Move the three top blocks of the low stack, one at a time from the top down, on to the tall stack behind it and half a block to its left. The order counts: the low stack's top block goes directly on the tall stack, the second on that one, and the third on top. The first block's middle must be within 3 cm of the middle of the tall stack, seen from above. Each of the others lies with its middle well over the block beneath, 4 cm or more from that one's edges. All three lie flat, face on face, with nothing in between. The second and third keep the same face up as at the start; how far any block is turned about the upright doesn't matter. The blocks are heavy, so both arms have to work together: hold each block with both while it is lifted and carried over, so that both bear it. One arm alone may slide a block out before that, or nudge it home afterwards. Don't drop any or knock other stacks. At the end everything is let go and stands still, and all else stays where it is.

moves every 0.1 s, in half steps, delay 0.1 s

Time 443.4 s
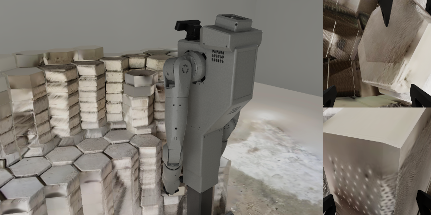C520 R542821705427562531444421524091e605683670 L519799681508544589541580457089e524681578

R521520494495500488500
R519518495496500489500
R521520494496500489500
R519520495496500489500
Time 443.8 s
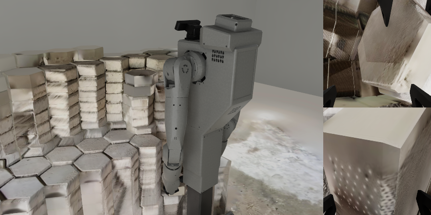C520 R542821705427562531443421524091e605683670 L519799681508544589541580457089e524681578

R519522495496500492500
R521522494496500492500
R519524495498502490500e437496507
R519522495496500489500
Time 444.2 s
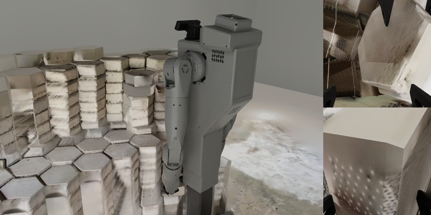C520 R542821705426560531445420523092e599683671 L519799681508544589541580457089e524681578

R521524491495502488500
R519524493493500486500
R522522495495500488500e510502501
R522522495496500486500e513502500
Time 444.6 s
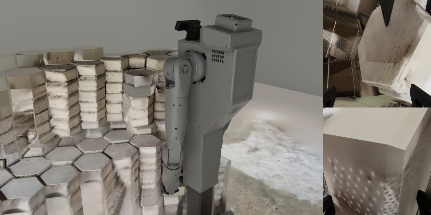C520 R542821705426559532446419524092e593682672 L519799681508544589541580457089e524681578

R522522495496500486500
R522522495496498486500
R522524492493498486500
R522524492493498486500
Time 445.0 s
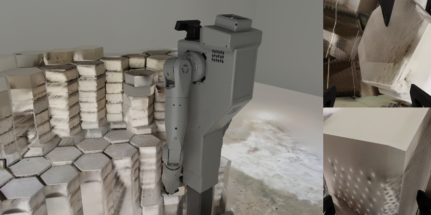C520 R542821705426559532446419523092e594682671 L519799681508544589541580457089e524681578

R522522492493498486500
R522522492496500486500
R524524494496500486500
R522524492493500486500
R522522492493500486460
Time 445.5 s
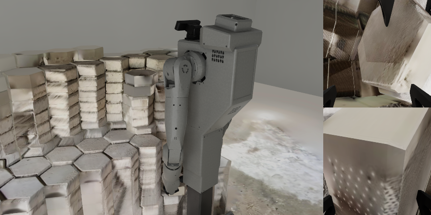C520 R542821705426559532446419523092e594682672 L519799681508544589541580457089e524681578

R522522492495500488460
R522524492496500486460
R522524492496500486490
R522522492493500486490
R518518494496500489490
R515514494496500492490
R513510497498500493490
R511506499498500496490
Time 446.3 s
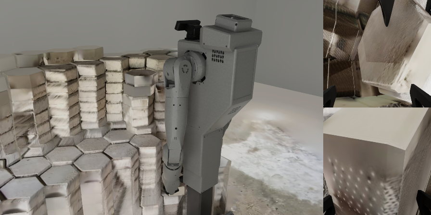C520 R542821705426559532446419523092e594682672 L519799681508544589541580457089e524681578

R511508499e521502500
R513508497
R510506501
R511508499
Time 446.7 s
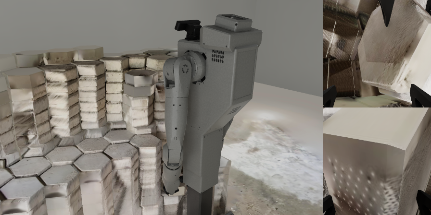C520 R542821705426559532446419524092e597683672 L519799681508544589541580457089e524681578

R513508497e496500499
R510508498
R509508495
R508506499
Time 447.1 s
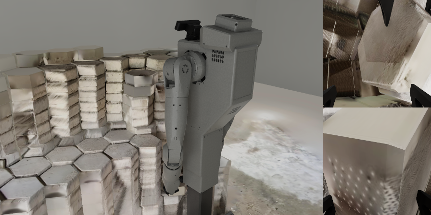C520 R542821705426559532445419523092e597683671 L519799681508544589541580457089e524681578

R507506498
R507506498
R504506498
R507506498
R507506495e508500499
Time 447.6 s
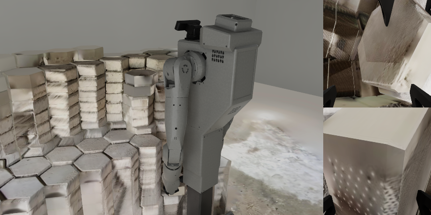C520 R542821705426559532446419523091e597683672 L519799681508544589541580457089e524681578

R507506495e511500499
R507506498
R506506500
R506506500
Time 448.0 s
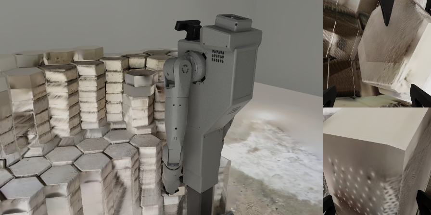C520 R542821705426559532446419523091e597683672 L519799681508544589541580457089e524681578

R505506497
R506504500e508500499
R507506498e511500499
R507506498e503500500
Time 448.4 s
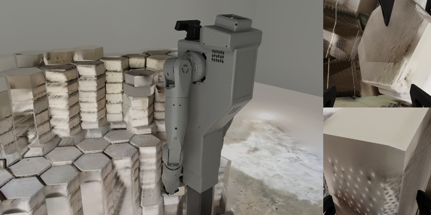C520 R542821705426559532446419523091e597683672 L519799681508544589541580457089e524681578

R507506498
R504504501
R504504501
R504504501
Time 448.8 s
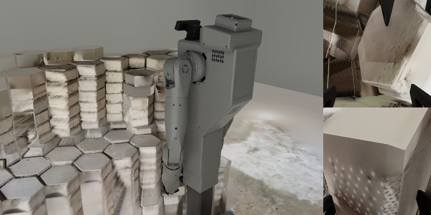C520 R542821705426559532446419523091e597683672 L519799681508544589541580457089e524681578

R503504500
R504504501
R504504501
R504504501
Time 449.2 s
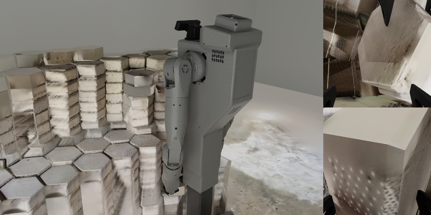C520 R542821705426559532446419523091e598683672 L519799681508544589541580457089e524681578

R499502502500500500490
R497498500
R494494500502500504490e496500499
R492490501502500507490e490500499
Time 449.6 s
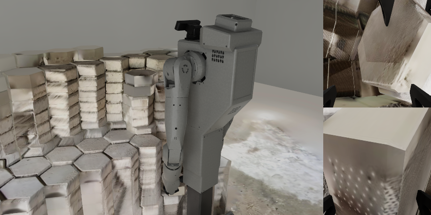C520 R542821705426559532446419523091e597683672 L519799681508544589541580457089e524681578

R487486503504502508490
R482480506504500511490
R486478507505500512490
R485474503505500512490e537502500
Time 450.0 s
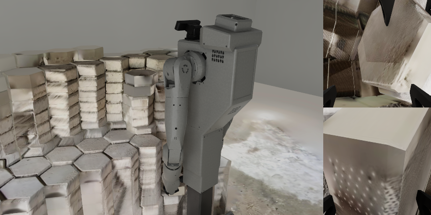C520 R542821705426559532446419523091e597683672 L519799681508544589541580457089e524681578

R486472504505500512490e560502500
R486468504504498514490
R485466506505496512490
R486464507505498512490
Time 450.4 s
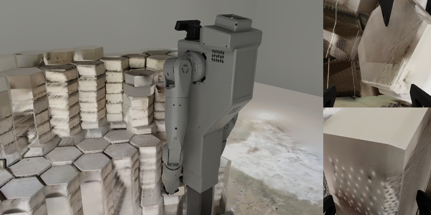C520 R542821705427560532445420525091e605683672 L519799681508544589541580457089e524681578

R485462506505498512490
R485460506505498512490
R486462507505498512490
R486466507507498516490
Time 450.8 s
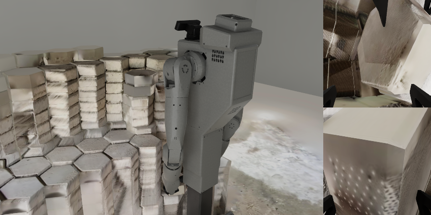C520 R541819705429563531442423526091e613683673 L519799681508544589541580457089e524681578

R488468505509498518490
R486470507509500518490
R486470507507500516490
R485470506507498516490
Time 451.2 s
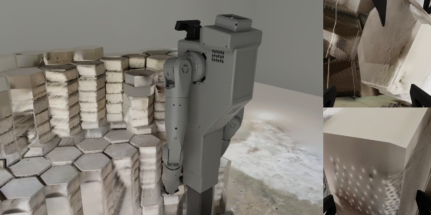C520 R542819705429563531442423526090e615682673 L519799681508544589541580457089e524681578

R486470504507498516490
R486470507507500516490
R488470508507500516490
R486470507509498518490
R486470504509498518490
R486470507507498516490
R486470507507500516490
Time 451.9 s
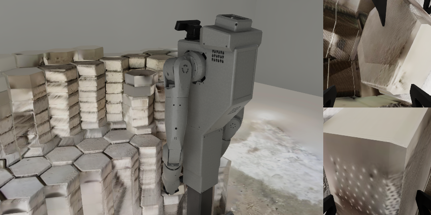C520 R542819705429563531442423526090e615682673 L519799681508544589541580457089e524681578

R486470507507500516490
R486472507507500516490
R486472504507498516490
R485466506508498515490
R485462508507498514490
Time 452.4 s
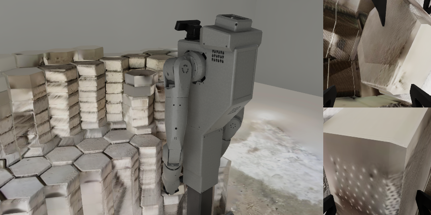C520 R542819705429563531442423526090e616682673 L519799681508544589541580457089e524681578

R482458509505496512490
R483456511503496513490
R481452513503494513490
R480450515503494513490
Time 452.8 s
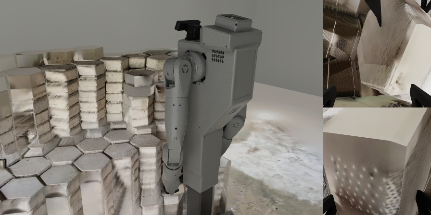C520 R541817705431567528439426527090e621681675 L519799681508544589541580457089e524681578

R479446516503494513490
R480446517503494513490 L499502502
R477444518503494513490 L500502503
R476444519503494513460 L502502504
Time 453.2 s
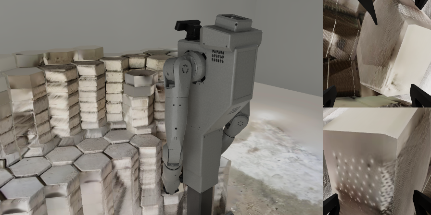C520 R542813705433570523435429528073e629680678 L519800681508544589541580457089e524681578

R466448521499494510460 L503502505
R455442525500494513460 L503502505
R500500500500500500469 L500500500
R500500500500500500489 L500500500
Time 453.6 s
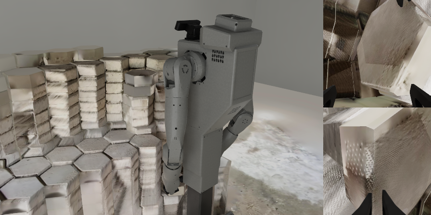C520 R547812703438577515428436528008e636678681 L519800682508544589541580457089e524681579

R485492503
R481488505
R481486505502500507500
R481486505502500507497
